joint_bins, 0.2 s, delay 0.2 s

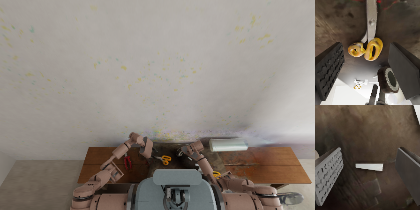R joints -71 97 69 -75 -16 85 57, 475 -214 47, 28 -19 -94, -57 -82 0, 60. L joints -121 -90 136 -66 -48 74 -119, 467 109 90, -8 -49 -87, 99 -15 0, 51. Camera -114 49 1408, 66 2 -75, 0 -100 -3

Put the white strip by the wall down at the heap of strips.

127 128 127 127 128 129 129 187 128 128 128 128 128 128 128 160
